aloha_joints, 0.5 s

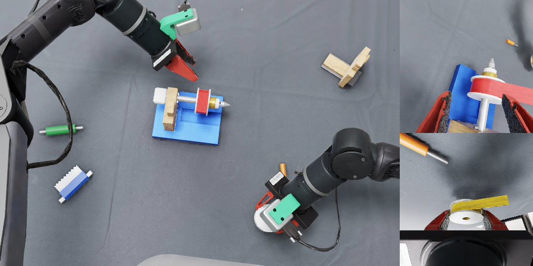R joints 11 143 -65 5 -65 -65, 252 -95 39, -45 45 -77, -71 -71 0, 53. L joints -26 166 -136 -42 74 48, 515 90 115, -29 -69 -66, -81 -19 55, 46. Camera 206 41 921, 22 2 -97, 9 -100 0
[-0.447, 2.901, -2.376, -0.739, 1.298, 0.844, 0.47, 0.189, 2.488, -1.130, 0.080, -1.126, -1.132, 0.54]

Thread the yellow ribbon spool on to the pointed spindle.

[-0.447, 2.901, -2.376, -0.739, 1.298, 0.844, 0.47, 0.161, 2.509, -1.157, 0.062, -1.110, -1.132, 0.12]
